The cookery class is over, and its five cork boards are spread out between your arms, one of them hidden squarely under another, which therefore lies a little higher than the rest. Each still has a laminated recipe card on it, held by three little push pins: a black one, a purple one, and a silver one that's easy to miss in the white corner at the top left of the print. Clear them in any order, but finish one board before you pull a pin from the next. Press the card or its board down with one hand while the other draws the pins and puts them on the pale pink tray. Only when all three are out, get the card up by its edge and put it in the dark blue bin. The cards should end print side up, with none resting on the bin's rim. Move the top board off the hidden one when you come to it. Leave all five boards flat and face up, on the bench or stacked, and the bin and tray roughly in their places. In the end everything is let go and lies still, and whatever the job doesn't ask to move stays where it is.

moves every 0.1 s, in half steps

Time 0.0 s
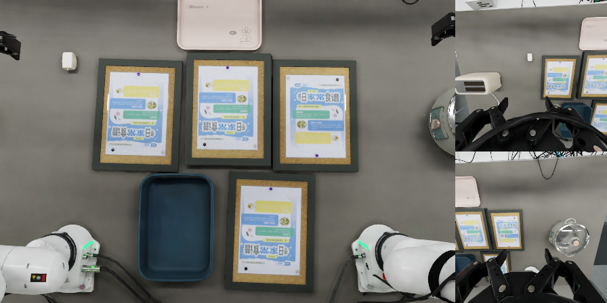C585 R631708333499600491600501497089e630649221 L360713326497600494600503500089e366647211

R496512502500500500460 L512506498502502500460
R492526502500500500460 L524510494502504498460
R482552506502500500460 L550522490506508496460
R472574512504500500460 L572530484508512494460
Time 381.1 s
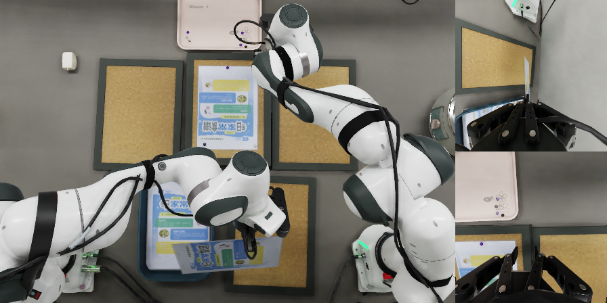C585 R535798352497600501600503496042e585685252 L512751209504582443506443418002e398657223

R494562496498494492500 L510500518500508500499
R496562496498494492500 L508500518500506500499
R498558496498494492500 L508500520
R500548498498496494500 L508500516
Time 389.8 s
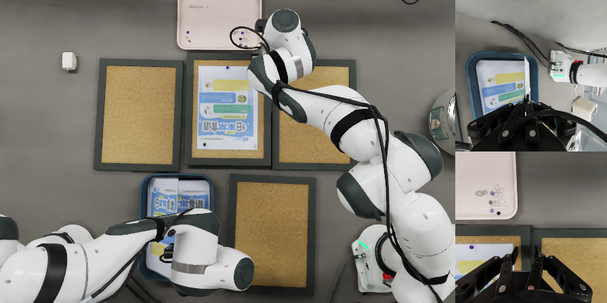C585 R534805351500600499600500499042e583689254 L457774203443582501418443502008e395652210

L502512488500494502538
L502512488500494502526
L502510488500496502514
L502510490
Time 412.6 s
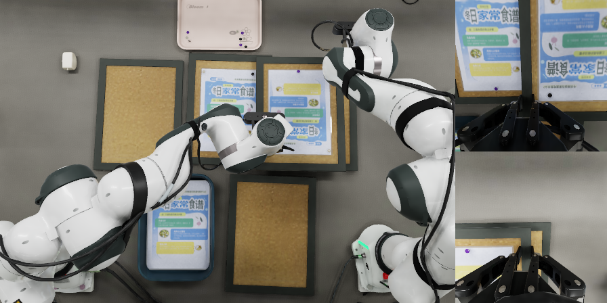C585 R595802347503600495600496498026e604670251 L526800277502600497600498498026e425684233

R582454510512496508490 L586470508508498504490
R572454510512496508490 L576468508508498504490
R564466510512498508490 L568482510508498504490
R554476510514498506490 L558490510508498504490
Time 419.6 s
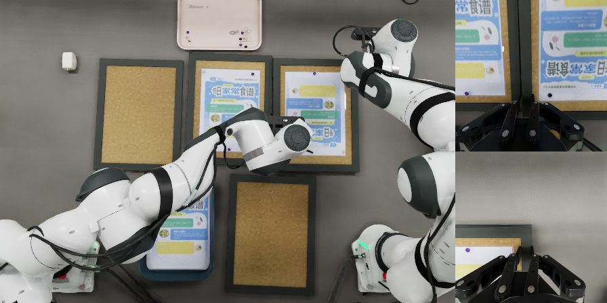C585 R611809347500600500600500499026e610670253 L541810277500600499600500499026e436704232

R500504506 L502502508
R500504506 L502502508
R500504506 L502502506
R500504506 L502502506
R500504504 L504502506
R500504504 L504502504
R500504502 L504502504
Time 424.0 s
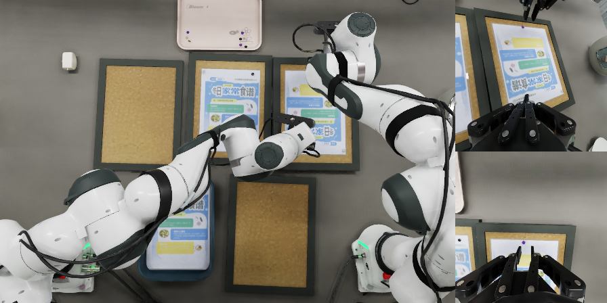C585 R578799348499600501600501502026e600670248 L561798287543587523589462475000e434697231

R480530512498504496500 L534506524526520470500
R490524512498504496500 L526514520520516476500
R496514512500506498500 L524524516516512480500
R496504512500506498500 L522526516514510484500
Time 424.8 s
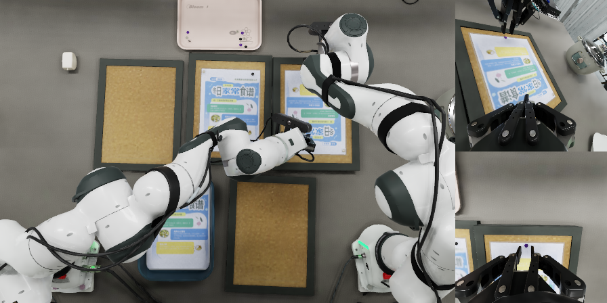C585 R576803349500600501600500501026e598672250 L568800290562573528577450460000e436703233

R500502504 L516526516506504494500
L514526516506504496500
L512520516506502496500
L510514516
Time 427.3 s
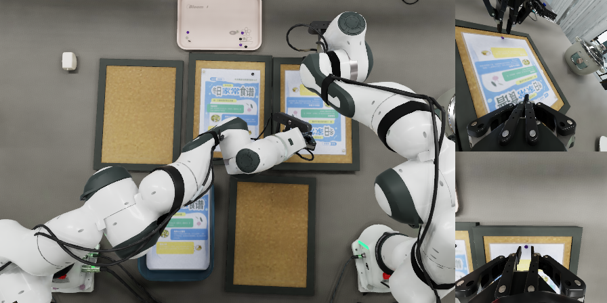C585 R576803349501600500600499500026e599673251 L570804292565570530575450457000e437709233

R496526500 L494510496
R496526500 L494514496498500502500
R496526502 L494516494
R496520506 L494518494
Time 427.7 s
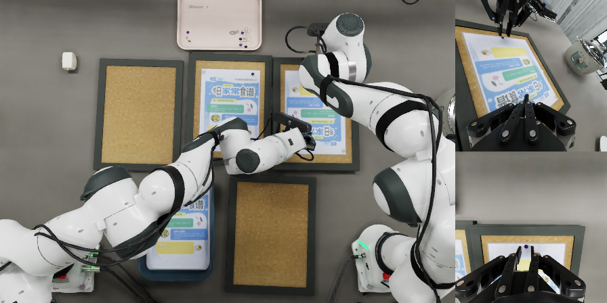C585 R576805348501600499600499500026e598674251 L570804292565570530575450456000e437709233

R496516508 L494520494
R496512510 L496520496
R496512510 L496520496
R496512510 L496520496
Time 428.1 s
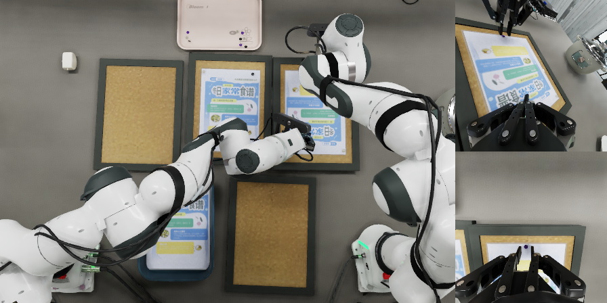C585 R576806348501600499600499500026e598674251 L569805291564571530575450457000e437709233

R496512508 L498520498
R496510506 L498518498
R496506504 L500518498
R498500504 L500516498
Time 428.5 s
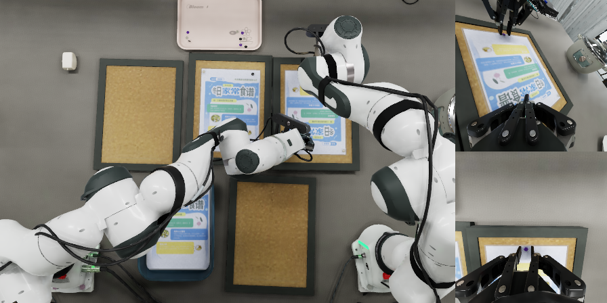C585 R576807349502600500600498501026e597675252 L569806291564571529575450457000e438710233

R498498502 L500514498
R498496502 L502514500
R498496502 L502514500
L502512500
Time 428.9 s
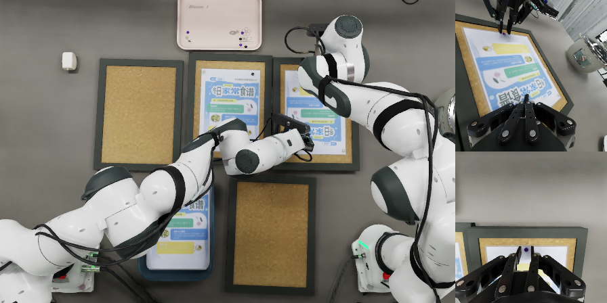C585 R575807349501600500600499500026e598675252 L569807291564571529575451457000e438710233

L502512500
L502510500
L502510500
L504508500
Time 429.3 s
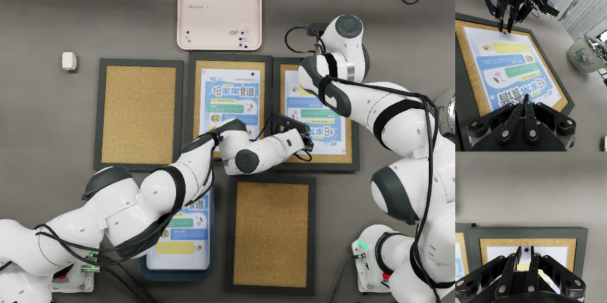C585 R575807349501600501600499500026e598675252 L568808291564571529575450457000e438710233

L504506500
L504504500
L504504500
L504504500
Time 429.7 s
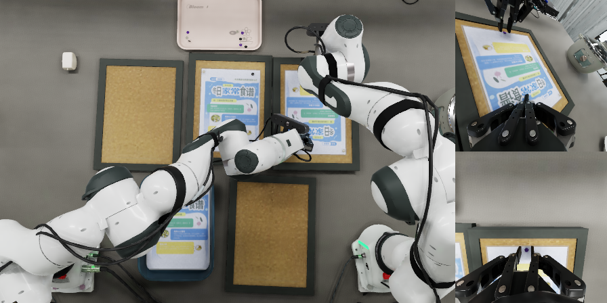C585 R575807349501600501600499500026e598675252 L569808291564571529575450457000e438711233

L504504500
L502504500
hold
hold
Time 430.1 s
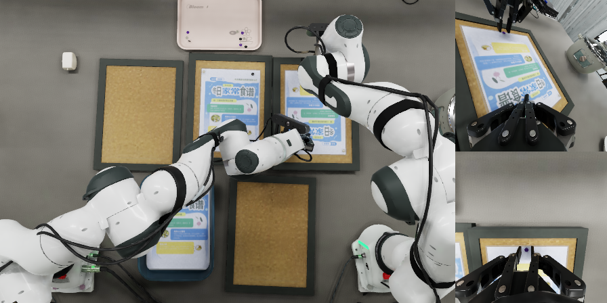C585 R575807349501600500600499500026e598675252 L569808291564571529575450457000e438712233

L498504498
L498504498
L498504498
R500500500 L498502498
R500502500
L498504498
R498504500 L498506498
R498504500 L498508498
R500506500 L498510498
R500508500 L498512498
R500510500 L498514498
R500512500 L498514498
R500512500 L498514498
R502514500 L498514498
R502514502 L498514498
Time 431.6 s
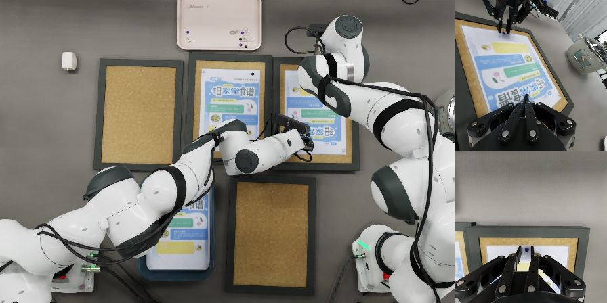C585 R575808349500600500600500500026e598675252 L569808291564571529575450457000e438712233

R502512502 L498514498
R502512504 L498514498
R500512504 L498514498
R500512504 L498514498
R500512504 L498514498
R500510504 L498514498
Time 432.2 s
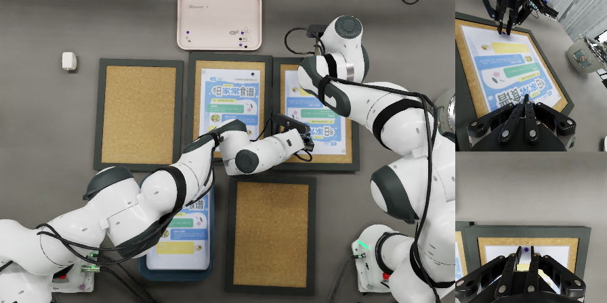C585 R575808348500600499600500500026e598676252 L569808291564571529575450457000e438712233

R500510506 L498514498
R500508506 L498514498
R500506506 L498514498
R500506506 L498514498
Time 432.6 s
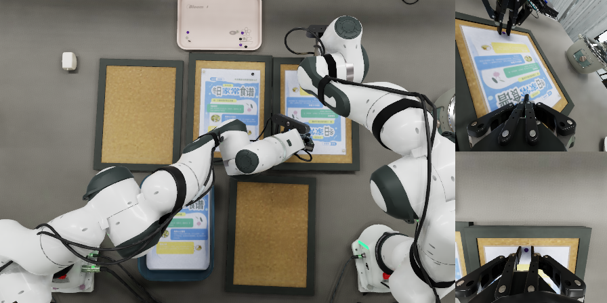C585 R575809349500600499600500500026e597676253 L569808291564571529575450457000e438712233

R500506504502500502474 L498514498
R500506502502500502474 L498514498
R500506500500500500475 L498514498
R502506498500500500491 L498514498
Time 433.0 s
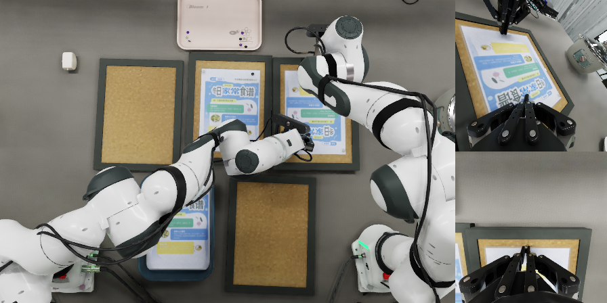C585 R575809349500600500600500500009e598676253 L569808291564571529575450457000e438712233

R502506498500500498491 L498514498
R502506498500500498491 L498514498
R502506498 L498514498
R502506498 L496514498
R502506498 L496514498
R502506498 L496514498
R502506498 L496514498
R502506498 L496514498
R502506498 L496514498
R502506498 L496514498
R502506498 L496514498
R502506498 L496514498
R502506498 L496514498
R502506498 L496514498
R502506498 L496514498
R502506498 L496514498
R502506498 L496514498
R502506498 L496514498
R502506498 L496514498
R502494498 L496514498
R502484498 L496514498
R502466498 L496514498
R502450498 L496514498
R496434500 L496514498
R490420504500500500491 L496514498
R464418518504500502491 L496514498
R440422530508500502491 L496514498
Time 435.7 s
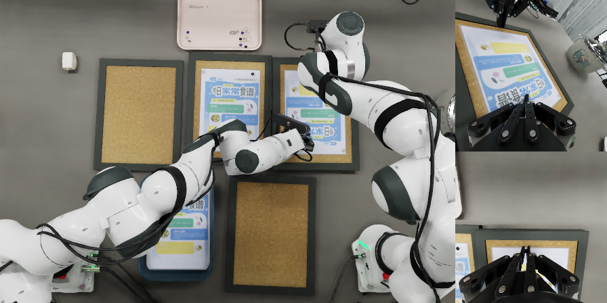C585 R572804352498600502600502501009e598675252 L569808291565570529575450457000e438712233

R446440520 L496514498
R436458520504502502491 L496514498
R432470526504502502491 L496514498
R424478536506504502491 L496514498
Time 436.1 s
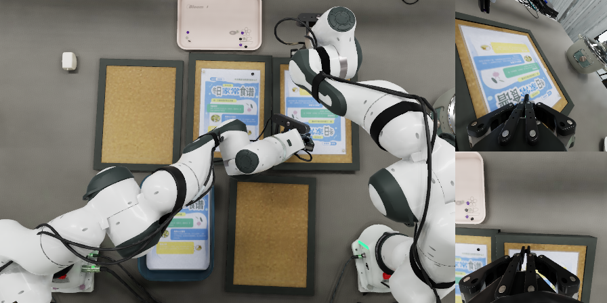C585 R562799356495600506600505503009e596676252 L569808291565570529575450457000e438712233

R440484532504504500491 L496514498
R436486536506504500491 L496514498
R430486540506506502491 L496514498
R420482548508506504491 L496514498
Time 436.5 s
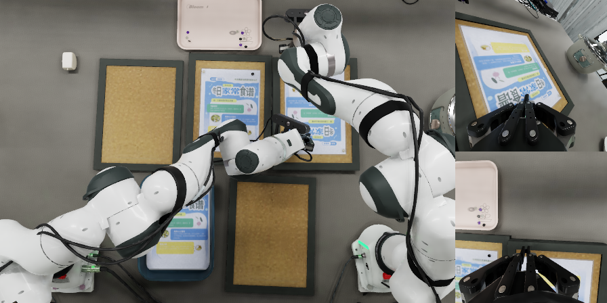C585 R553800361494599510600506503009e593681254 L569808291565570529575450457000e438712233

R436480538506506502491 L496514498
R432480540506504504491 L496514498
R426480544508504504491 L496514498
R416480548508506506491 L496514498
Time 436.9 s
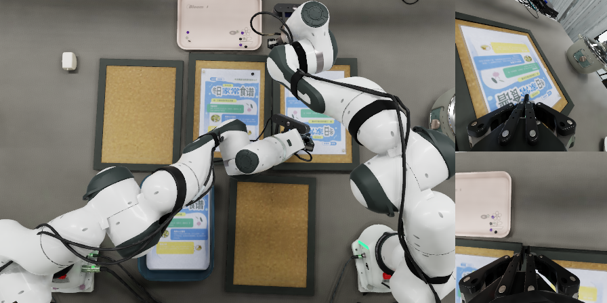C585 R543800366491599514600508503009e590686256 L569808291565570529575450457000e438712233

R432480538506506504491 L496514498
R428482540506506504491 L496514498
R424482542506504504491 L496514498
R414480548508504504491 L496514498
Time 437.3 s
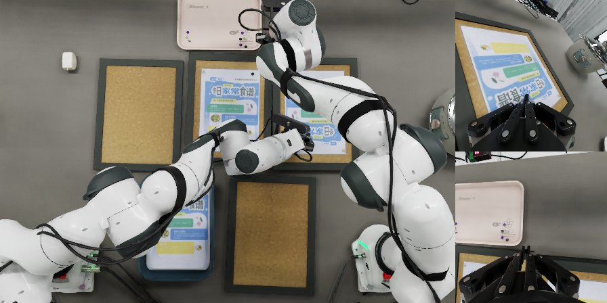C585 R534800371489598517599511503009e587692258 L569808291565570529575450457000e438712233

R430480538506504504491 L496514498
R428488538506504504491 L496514498
R428494538506504504491 L496514498
R432494536506504504491 L496514498
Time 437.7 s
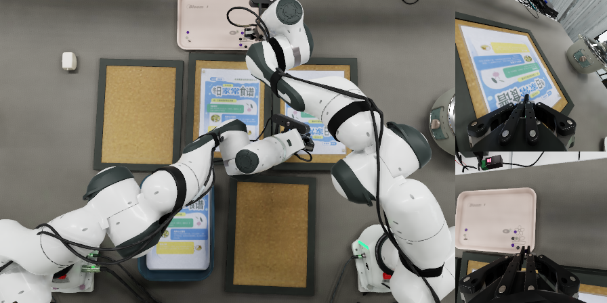C585 R523802377486597522599513504009e584702261 L569808291565570529575450457000e438712233

R448506528504504502491 L496514498
R464514520 L496514498
R478508512 L496514498
R486504508 L496514498
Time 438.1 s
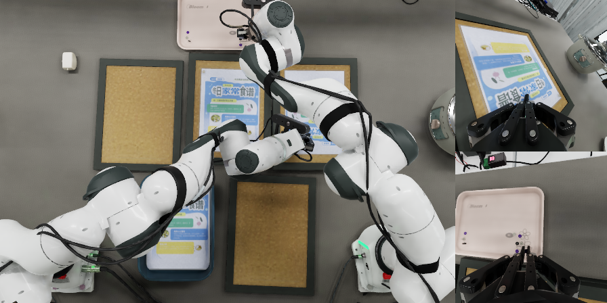C585 R518808380485596524599514504009e583711263 L569808291565570529575450457000e438712233

R490498508 L496514498
R492492506 L496514498
R492490504 L496514498
R492490504 L496514498
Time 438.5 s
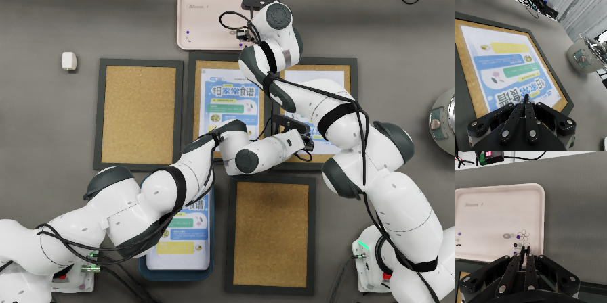C585 R518811380486596523599514504009e582715263 L569808291565570529575450457000e438712233

R492490504 L496514498
R492490504 L496514498
R490488504 L496514498
R490482504 L496514498
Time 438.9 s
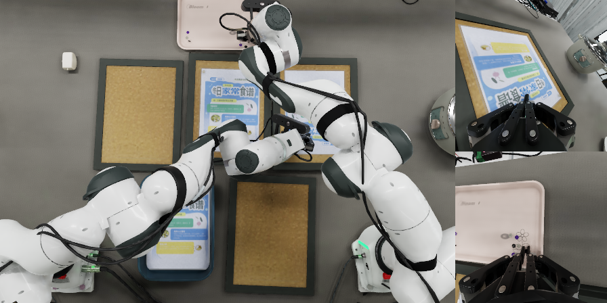C585 R518813380486596523599513504009e582716264 L569808291565570529575450457000e438712233

R490480504 L496514498
R490480502 L496514498
R490480502 L496514498
R492480502 L496514498
